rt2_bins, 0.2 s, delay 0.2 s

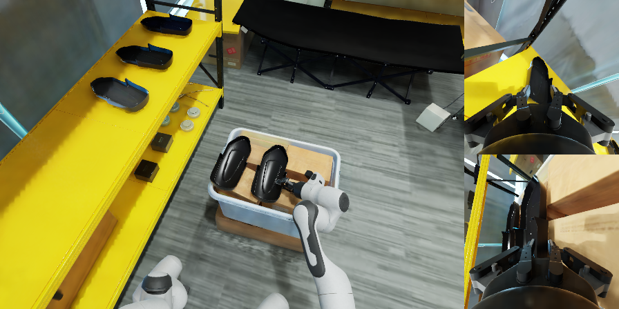R 530 -174 581, 37 69 -63, 0 -67 -74, 29. L -312 527 908, 7 89 -45, 68 29 67, 48. Camera -130 -145 1715, 54 18 -82, 31 -95 0

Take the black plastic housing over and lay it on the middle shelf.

0 128 128 128 128 128 128 254 127 128 128 127 128 127 113
